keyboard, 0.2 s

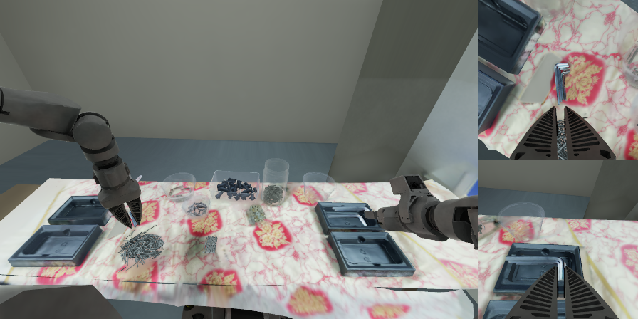R 417 479 420, 8 73 68, 100 -8 -3, 11. L -349 523 424, -1 100 1, 83 0 55, 15. Base. Camera 557, 0 54 84, 100 0 0

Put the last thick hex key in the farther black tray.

R> d4 f1 w1 x11 L> f10 s4 k1 q3 l1 x1
